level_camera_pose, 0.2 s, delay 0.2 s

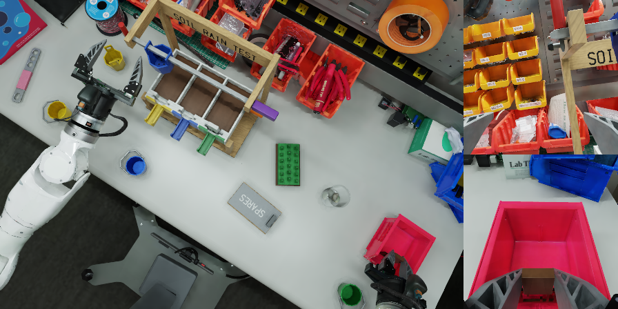R 409 852 -111, 43 64 63, 82 1 -57, 26. L -251 709 363, 47 -18 87, 88 16 -44, 81. Camera 921, 0 98 18, 100 0 0
R602713222543564563582501443026 L437677341547482587588516456081

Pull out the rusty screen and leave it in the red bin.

R603713222543564563582500443012
